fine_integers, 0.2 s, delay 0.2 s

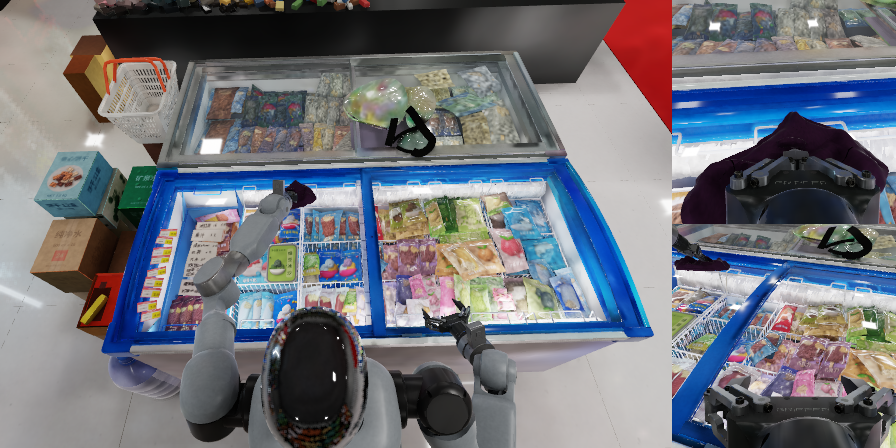R 306 -345 363, 80 21 -57, 27 -96 2, 102. L 847 152 260, 74 -9 -66, -11 -99 2, 0. Camera -85 -31 1480, 53 0 -85, -3 -100 -2
30552,-34461,36271,-26603,-3798,-14064,10180,84698,15241,25978,28097,-1394,12586,0

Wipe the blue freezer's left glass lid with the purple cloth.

30553,-34461,36271,-26603,-3798,-14064,10180,84521,12578,25075,28347,-1444,12426,0
